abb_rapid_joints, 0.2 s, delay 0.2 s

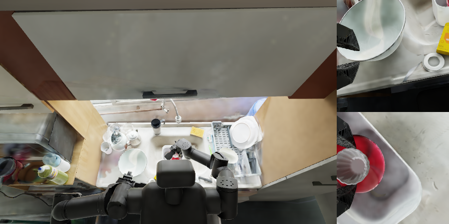R joints -43 -17 77 -68 42 9 62, 425 -30 54, 8 8 -99, 70 70 11, 65. L joints 39 79 -40 -158 -85 69 -65, 192 298 257, 38 13 -91, -90 26 -34, 22. Camera -87 10 1509, 54 1 -84, 0 -100 -1
T_ROB_R: MoveAbsJ [-43.5,-16.5,77.2,-68.4,41.6,9.1,62.0], vmax, fine, tool0;
T_ROB_R: g_MoveTo 64.6;
T_ROB_L: MoveAbsJ [39.0,78.8,-40.2,-157.9,-84.8,69.5,-64.8], vmax, fine, tool0;
T_ROB_L: g_MoveTo 22.0;

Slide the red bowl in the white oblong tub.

T_ROB_R: MoveAbsJ [-43.4,-18.0,76.9,-71.8,41.7,10.2,63.5], vmax, fine, tool0;
T_ROB_R: g_MoveTo 78.7;
T_ROB_L: MoveAbsJ [25.5,64.3,-41.8,-150.9,-95.8,48.5,-81.6], vmax, fine, tool0;
T_ROB_L: g_MoveTo 17.3;
